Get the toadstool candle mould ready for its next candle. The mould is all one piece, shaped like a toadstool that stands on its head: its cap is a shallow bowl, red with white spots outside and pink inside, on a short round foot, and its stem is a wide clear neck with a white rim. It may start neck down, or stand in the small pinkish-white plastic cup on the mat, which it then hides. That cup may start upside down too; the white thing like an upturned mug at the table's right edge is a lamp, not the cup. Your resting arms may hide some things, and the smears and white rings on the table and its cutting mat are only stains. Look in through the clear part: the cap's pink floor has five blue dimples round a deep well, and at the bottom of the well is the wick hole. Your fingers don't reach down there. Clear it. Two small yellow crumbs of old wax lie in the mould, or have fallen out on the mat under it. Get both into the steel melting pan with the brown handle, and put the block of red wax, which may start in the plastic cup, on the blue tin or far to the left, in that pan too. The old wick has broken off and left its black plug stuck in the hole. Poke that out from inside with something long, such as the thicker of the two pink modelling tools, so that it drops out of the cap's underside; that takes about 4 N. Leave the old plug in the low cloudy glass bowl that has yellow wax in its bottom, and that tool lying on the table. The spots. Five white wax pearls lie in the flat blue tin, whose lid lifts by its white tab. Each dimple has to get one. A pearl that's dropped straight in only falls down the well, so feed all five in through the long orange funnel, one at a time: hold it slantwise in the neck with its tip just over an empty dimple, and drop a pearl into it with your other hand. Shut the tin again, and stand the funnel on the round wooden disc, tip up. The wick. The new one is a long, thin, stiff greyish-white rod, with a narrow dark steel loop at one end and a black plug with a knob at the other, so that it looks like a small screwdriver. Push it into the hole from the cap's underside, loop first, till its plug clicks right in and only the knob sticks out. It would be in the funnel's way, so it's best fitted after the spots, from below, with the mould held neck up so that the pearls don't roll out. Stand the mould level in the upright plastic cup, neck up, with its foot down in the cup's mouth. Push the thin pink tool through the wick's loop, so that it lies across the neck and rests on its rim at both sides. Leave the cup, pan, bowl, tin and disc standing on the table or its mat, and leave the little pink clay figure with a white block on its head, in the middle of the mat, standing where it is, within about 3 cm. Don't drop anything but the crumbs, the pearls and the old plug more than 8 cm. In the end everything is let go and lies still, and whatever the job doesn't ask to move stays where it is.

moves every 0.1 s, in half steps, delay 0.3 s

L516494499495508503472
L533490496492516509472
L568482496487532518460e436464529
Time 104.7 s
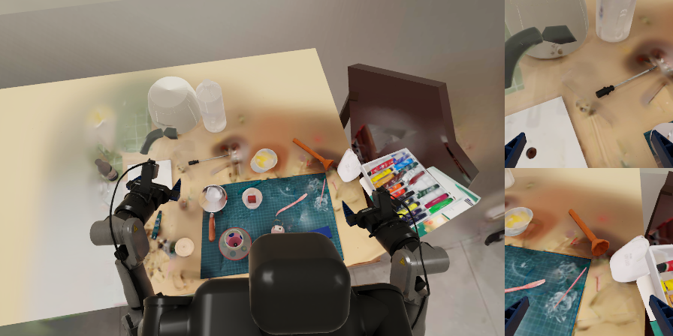C567 R586758334473557578594501533101e596747222 L432761353518559579597502477101e433752247

L597482491480544523460e415444554
L608492488477552528471
L612502489476554530489
L610518489474552530500e444400602
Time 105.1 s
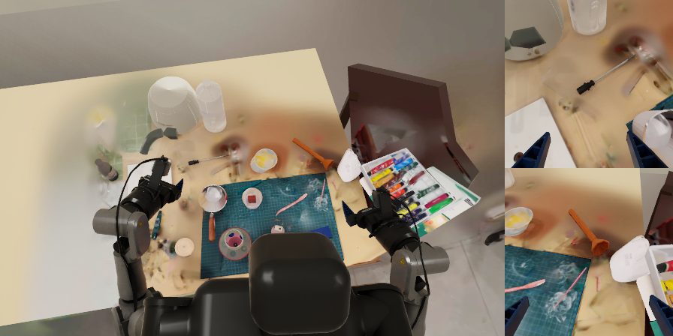C567 R586758334473557578594501533101e596747222 L442760352525567570592507461053e426747252

L608530488474552530500e478404612
L601540489477550528500
L599544491479550527500
L597554491477546524500e564450599
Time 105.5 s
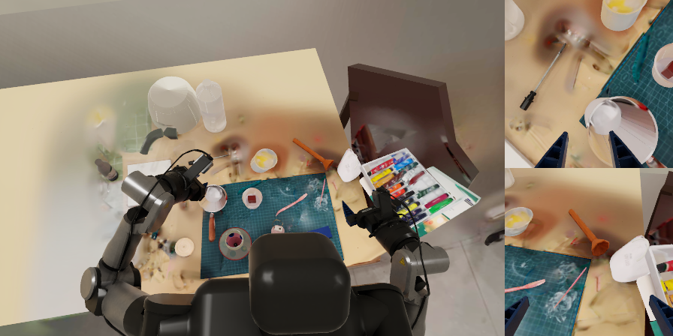C567 R586758334473557578594501533101e596747222 L466762349532584544567513427033e414730271

L591560492479542525500e580458589
L583564492482540523500
L578566493482538519500
L556550494487526514500
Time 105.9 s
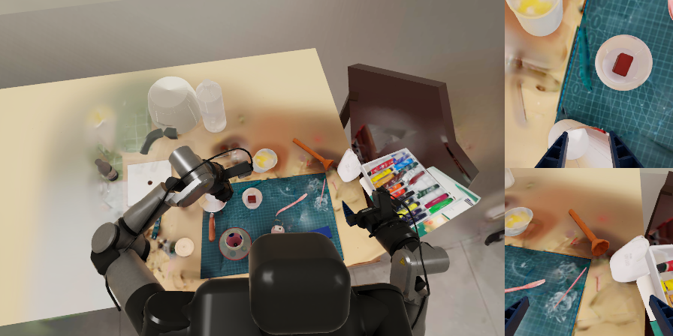C567 R586758334473557578594501533101e596747222 L486773347526595519536509407033e423719291

L537534496492516509500e548476529
L514516500495506505500e519476518
hold
hold
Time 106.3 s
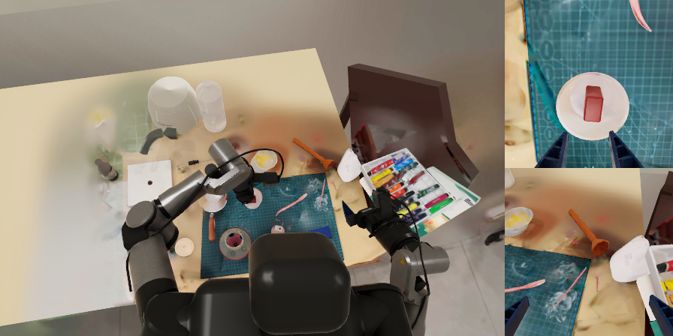C567 R586758334473557578594501533101e596747222 L501784345517598503512501401033e440717302

hold
hold
L502508498500504500500
L503516496500506500500
